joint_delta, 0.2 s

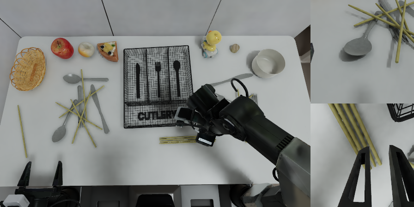R joints 38 105 -84 64 0 -31, 234 -159 79, 5 5 -100, 93 -37 2, 14. L joints -2 2 -2 4 2 -4, 129 336 96, 99 -1 -11, 0 -100 8, 92. Camera 147 1 699, 27 -1 -96, -2 -100 1

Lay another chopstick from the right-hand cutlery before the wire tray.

R345511520485548557500
